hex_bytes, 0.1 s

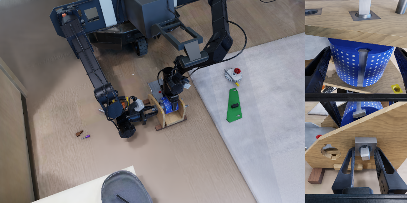R 7 1036 576, 91 17 38, 39 -1 -92, 29. L 87 1024 610, 6 96 -26, 39 -26 -88, 92. Camera 1129, 0 86 52, 100 0 0

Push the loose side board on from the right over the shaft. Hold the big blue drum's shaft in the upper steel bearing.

803803811800800800D1C800800800800800800001
